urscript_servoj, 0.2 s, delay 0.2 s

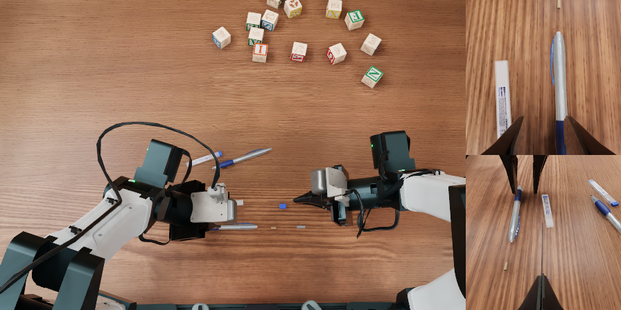R joints 6 98 30 -10 -65 -78, 218 -79 59, 0 90 -43, 100 -1 -1, 0. L joints -20 86 30 -22 35 67, 192 84 30, -2 -61 -79, -100 0 3, 29. Camera 30 54 898, 32 -1 -95, -1 -100 0
servoj([0.0987, 1.7176, 0.5222, -0.1825, -1.1381, -1.3546]) # right
rq_move(255) # right
servoj([-0.3435, 1.5061, 0.5295, -0.3797, 0.6161, 1.1708]) # left
rq_move(175) # left

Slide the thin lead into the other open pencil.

servoj([-0.3620, 1.4364, 0.4632, -0.3381, 0.6396, 1.1295]) # left
rq_move(172) # left
